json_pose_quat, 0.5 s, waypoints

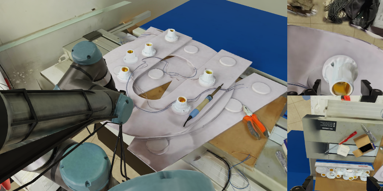R 376 -332 476, 50 -1 -87, -2 100 -3, 88. L 277 485 135, 32 12 -94, -33 95 0, 69. Camera -121 -10 768, 55 46 -70, 64 -77 0
{"right": {"position": [0.376, -0.332, 0.476], "rotation": [0.259, -0.014, 0.966, -0.011], "gripper": 0.088}, "left": {"position": [0.277, 0.485, 0.135], "rotation": [0.171, -0.162, 0.971, 0.031], "gripper": 0.069}}

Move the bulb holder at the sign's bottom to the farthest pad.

{"left": {"position": [0.278, 0.485, 0.129], "rotation": [0.172, -0.162, 0.971, 0.031], "gripper": 0.068}}
